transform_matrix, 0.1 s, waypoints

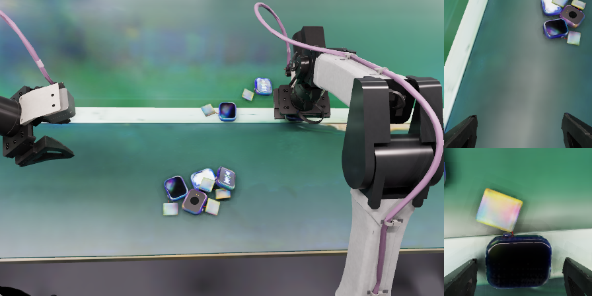R 486 -236 22, 28 -10 -96, -3 -99 9, 67. L 342 231 150, 15 -59 -79, -97 -24 -1, 67. Camera -7 2 715, 50 -7 -86, -4 -100 6
right matrix: 0.961 -0.033 0.276 0.486 -0.005 -0.995 -0.100 -0.236 0.277 0.095 -0.956 0.022; gripper: 0.067
left matrix: 0.187 -0.970 0.153 0.342 -0.769 -0.241 -0.592 0.231 0.611 -0.007 -0.792 0.150; gripper: 0.067

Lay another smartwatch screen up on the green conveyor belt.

right matrix: 0.958 -0.029 0.285 0.471 -0.004 -0.996 -0.088 -0.228 0.286 0.083 -0.955 0.082; gripper: 0.069
left matrix: 0.190 -0.970 0.152 0.343 -0.769 -0.243 -0.591 0.230 0.610 -0.005 -0.792 0.150; gripper: 0.068
